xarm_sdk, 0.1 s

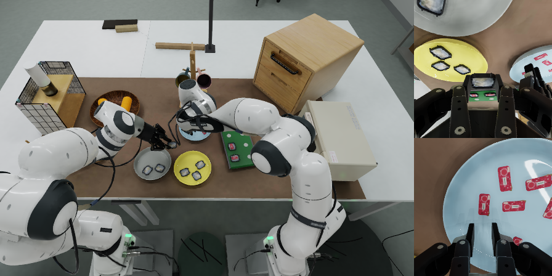R 519 45 33, -2 -1 -100, 79 -62 -1, 25. L 393 152 117, 1 -64 -76, 100 3 0, 37. Camera -156 -12 1037, 53 -2 -85, -1 -100 2
right.set_servo_cartesian([519.4, 44.9, 33.3, -179.6, 1.3, 52.0])
right.set_gripper_position(243)
left.set_servo_cartesian([392.6, 151.5, 117.4, -179.8, 40.2, 91.6])
left.set_gripper_position(357)

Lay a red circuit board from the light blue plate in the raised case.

right.set_servo_cartesian([525.8, 51.1, 28.4, -180.0, 0.0, 51.5])
right.set_gripper_position(238)
left.set_gripper_position(0)
